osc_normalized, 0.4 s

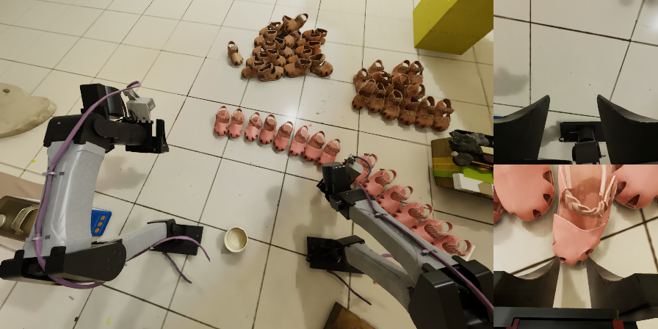R 249 -298 26, 54 -36 -76, -55 -84 1, 38. L 278 350 228, 45 0 -89, -1 -100 0, 68. Camera 57 4 728, 34 7 -94, 9 -100 -4

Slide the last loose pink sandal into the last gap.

[-0.004, -0.088, 0.025, 0.001, -0.005, -0.002, 0.12, 0.000, 0.000, 0.000, 0.000, 0.000, 0.000, -0.58]
